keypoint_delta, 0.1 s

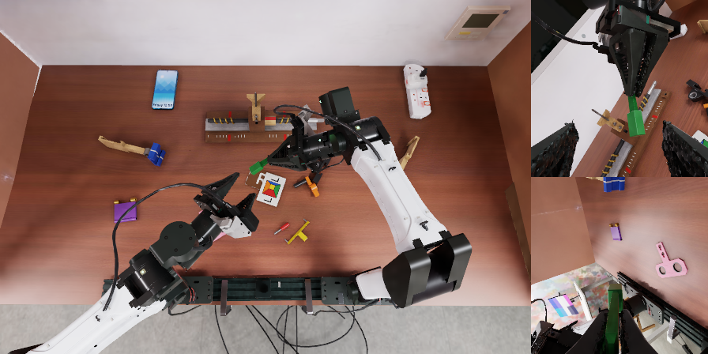R 19 642 255, -85 52 -5, 52 84 -13, 4. L -48 605 177, 61 15 77, 50 68 -53, 56. Camera 903, 0 95 31, 100 0 0

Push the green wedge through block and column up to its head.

R499486498499498501494491503 L519526500466493541461468513
